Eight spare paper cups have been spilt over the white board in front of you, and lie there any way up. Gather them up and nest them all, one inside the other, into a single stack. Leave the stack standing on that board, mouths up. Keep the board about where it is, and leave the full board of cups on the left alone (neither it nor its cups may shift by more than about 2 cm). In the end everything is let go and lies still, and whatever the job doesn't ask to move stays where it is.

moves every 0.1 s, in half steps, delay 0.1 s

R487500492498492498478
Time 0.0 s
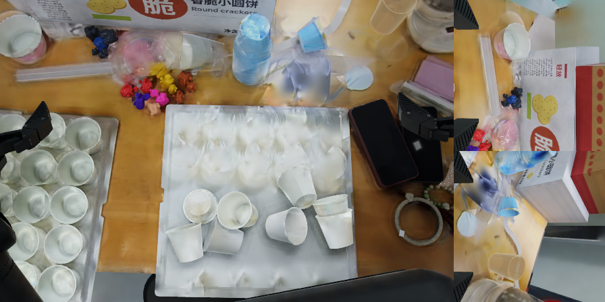C576 R580658323464557574589498545108e600645199 L410666317508560579600498491108e444657202

R474502483496484498478
R455504470493472495481
R446506465491466495491e567472512
R444504463489464493500
R448506461489464491500
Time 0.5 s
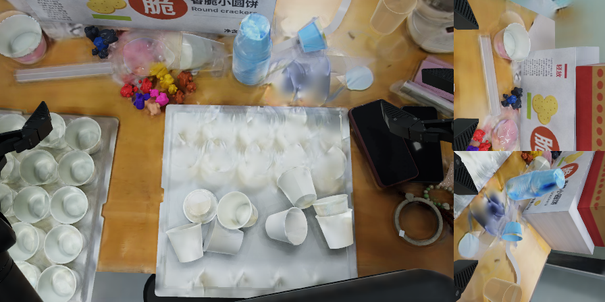C576 R569658317450563559576499565085e610641201 L410666317508560579600498491108e444657202

R444504461491464493500
R444506461491464493500
R444506461491464493500
R442504463491462493500
R444504463491464495500
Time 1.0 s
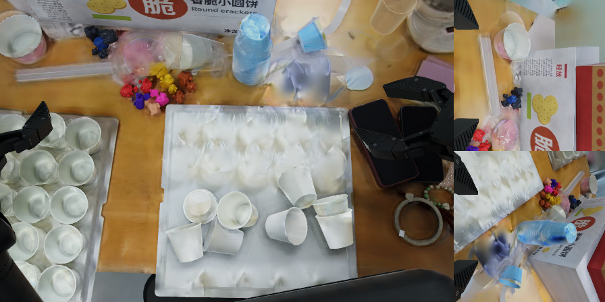C576 R555659307438570536551502586086e623635211 L410666317508560579600498491108e444657202

R446504465491464495500
R444506463489464493500
R444504465491464493500
R444502465491462493500
R444502465491462493500e519466591
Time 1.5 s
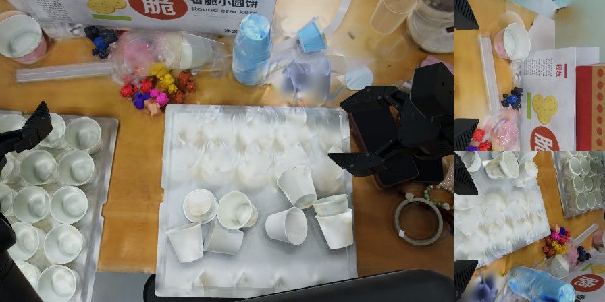C576 R540661297435575508522508597086e630629230 L410666317508560579600498491108e444657202

R446502465493464493500
R448502467493464493500
R444502465491464495500
R444502467491464493500
R444502465493462493500
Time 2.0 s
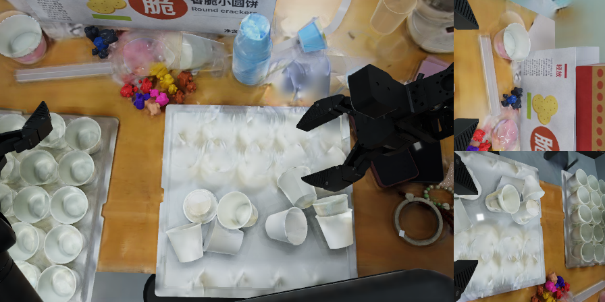C576 R528661288440578484494516599086e629624249 L410666317508560579600498491108e444657202

R447502469493464493500
R466500484496478498500
R471498486498482498500
R472500482496482498500
R468500482496482498500
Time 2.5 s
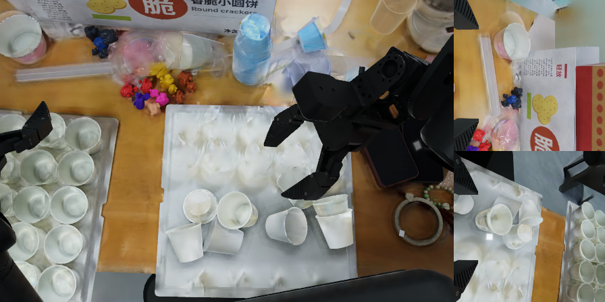C576 R518662281449579466472522593086e622622265 L410666317508560579600498491108e444657202

R475502487496484498500
R485500494498490498500
R488500497498494500500
R489500495498494500500
R487502492498492498500
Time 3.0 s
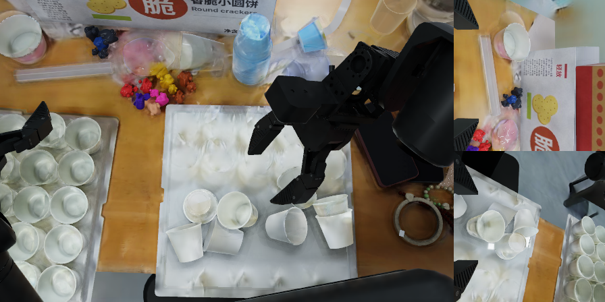C576 R514662278454579458463526589086e616621271 L410666317508560579600498491108e444657202

R487500492500492498500
R487500492498492500500
R487500492498492500500
R490502497
R496500500
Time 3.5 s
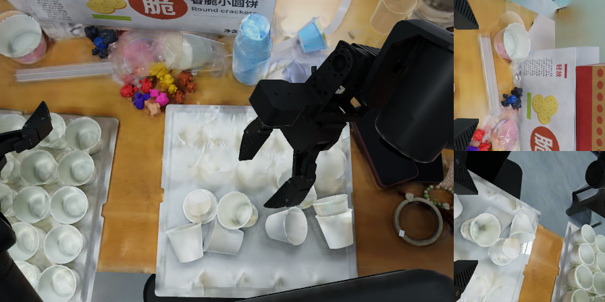C576 R511662276458578455457527586086e612621274 L410666317508560579600498491108e444657202

Re501492506
hold
hold
hold
hold
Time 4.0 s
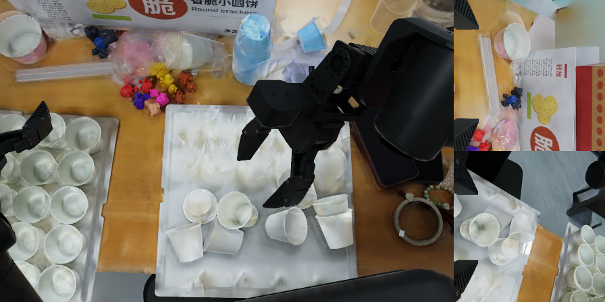C576 R511662277458579455457527586086e612621274 L410666317508560579600498491108e444657202

R489526489500498500500
R480554479
R485544478
R485544476498496500500
R479554477
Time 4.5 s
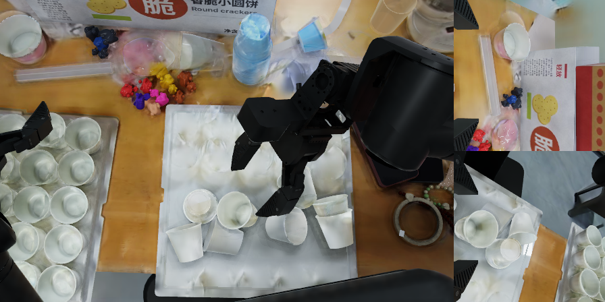C576 R507671274458579455456526586086e610624273 L410666317508560579600498491108e444657202

R481554472
R481546472
R475546471
R481538472
R488526480
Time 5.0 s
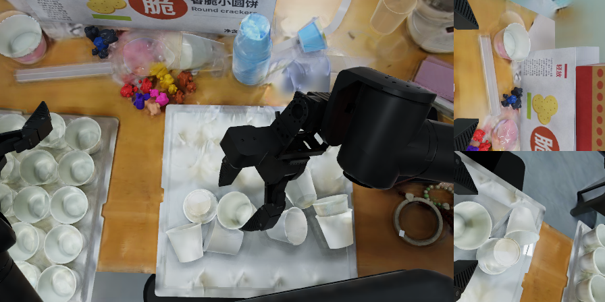C576 R502683267459579454455527585086e608629270 L410666317508560579600498491108e444657202

R493512493500498500474
R497504496500498500474
R498500498500500500479
R498500500500500500492
R498500500500500500494
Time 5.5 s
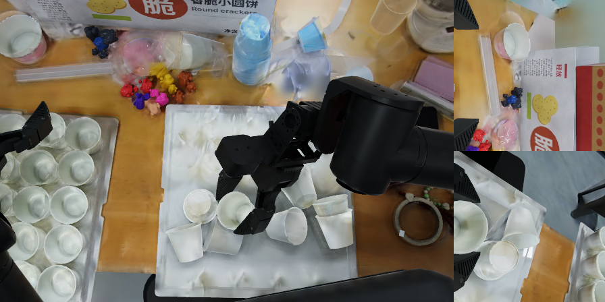C576 R501684266459578454455527585066e606630270 L410666317508560579600498491108e444657202

R498502500500500500494
R500476500500500500494
R500450500500500500504
R496436518503506506500
R494440535504512513500
R497466558508520519500
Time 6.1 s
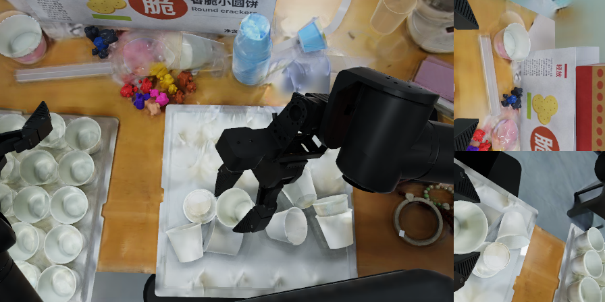C576 R501674269455577456457524587066e608629270 L410666317508560579600498491108e444657202

R497490572509524523500
R502502547504516515500
R504504547504518515500
R499500560507522521500
R504506547504518515500e518516456
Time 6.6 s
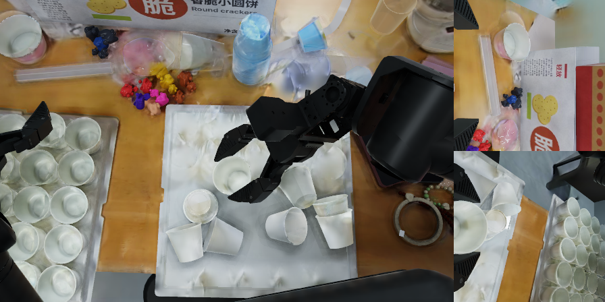C576 R499672285435570472470510595066e614631261 L410666317508560579600498491108e444657202

R503506539503514512500e509518461
R497500542504514517500
R501504544504516515500
R502504534503514510500
R499502524503510508500
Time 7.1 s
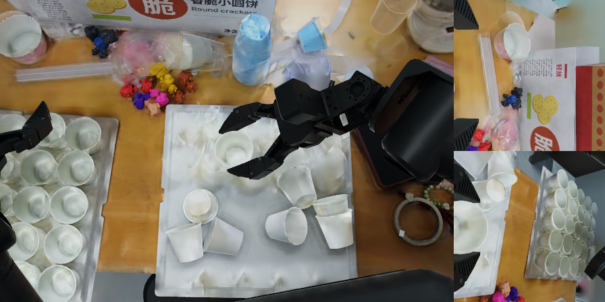C576 R499673294424563483481503598066e617634253 L410666317508560579600498491108e444657202

R500500520503508508500
R500500516501506506500
R500500516501506506500
R498498516501504506500
R500500514499504506500
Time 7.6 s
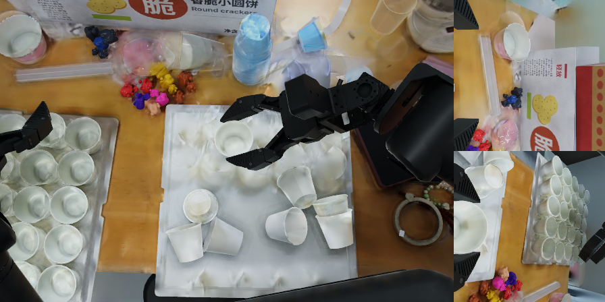C576 R499673299420559488486500599066e618635250 L410666317508560579600498491108e444657202

R500500514501506504500
R499500510
hold
hold
hold
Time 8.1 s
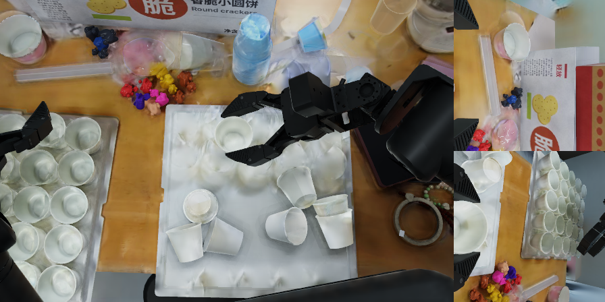C576 R499673301419558491488500599066e618636249 L410666317508560579600498491108e444657202

hold
R502514502
R504530500
R504542497
R501542494
R500532496
R500522496
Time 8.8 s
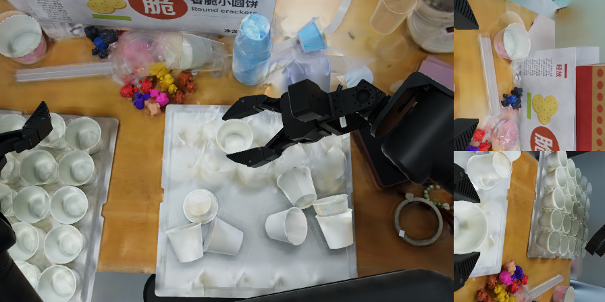C576 R500680301419558491488499599066e617637247 L410666317508560579600498491108e444657202

R500512498498500500514
R498508498498500500514
R499504496500500502512
R499502496500498502505
R514480500498500500507
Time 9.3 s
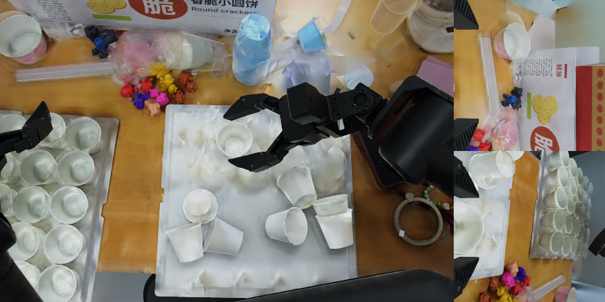C576 R499682301418557491488499599080e618637247 L410666317508560579600498491108e444657202

R526454503496504498506
R532444500490512499505
R533450494482516500500
R528470485474522499500
R522484485472526497500
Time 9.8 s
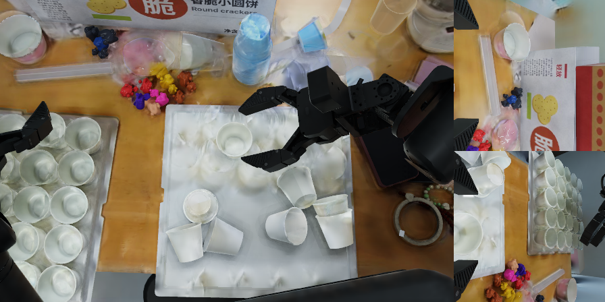C576 R506672300418557493500512599085e620635244 L410666317508560579600498491108e444657202

R517490478472526499500
R515488480472526499500e474530463
R515490480470526498500e464536463
R512486481472528501500
R516486484472528499500
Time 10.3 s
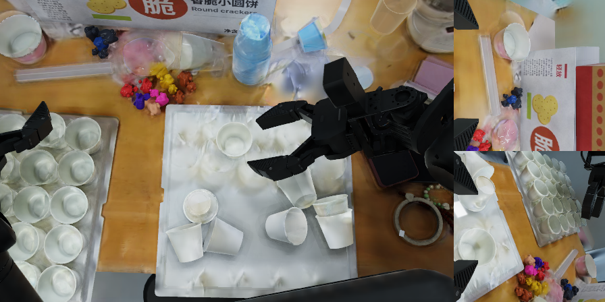C576 R511670295419558497524537590085e615641237 L410666317508560579600498491108e444657202

R514486482470528500500
R514484486472528501500
R514486486472528501500e492504499
R522490489470528498500
R524492485466530498500
